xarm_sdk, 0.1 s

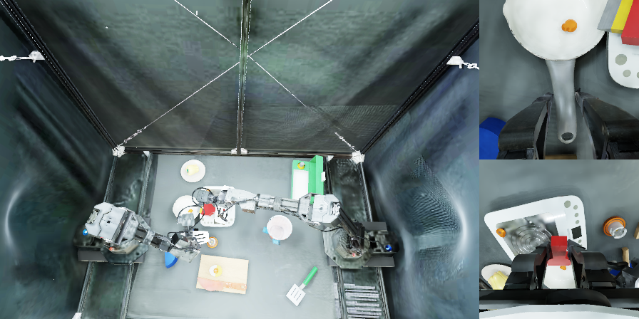R 114 65 92, 3 20 -98, -98 21 1, 22. L 39 204 35, 55 18 -81, 20 -98 -9, 23. Camera -206 16 1263, 43 -2 -90, 2 -100 3
right.set_servo_cartesian([114.0, 65.3, 91.8, 179.5, 11.4, -102.0])
right.set_gripper_position(302)
left.set_servo_cartesian([38.5, 204.1, 35.1, -173.9, -35.1, 8.0])
left.set_gripper_position(319)

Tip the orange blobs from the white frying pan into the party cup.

right.set_servo_cartesian([114.8, 70.7, 101.5, 179.4, 13.2, -101.8])
right.set_gripper_position(0)
left.set_servo_cartesian([38.5, 204.2, 35.0, -173.9, -35.2, 8.0])
left.set_gripper_position(0)
